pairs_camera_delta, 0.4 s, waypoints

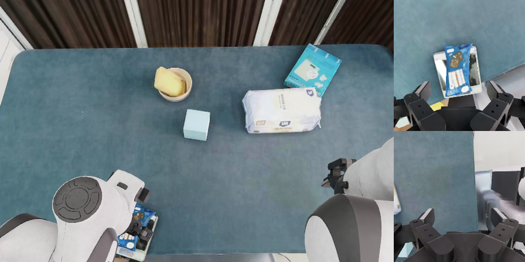R 251 147 552, 1 42 91, -8 91 -41, 85. L -171 231 725, 1 40 91, 90 40 -18, 85. Camera 872, -1 -40 -92

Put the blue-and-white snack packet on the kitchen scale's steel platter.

L: position x=-1 y=+0 z=-1 rotation rx=+0.1 ry=+0.5 rz=+0.5
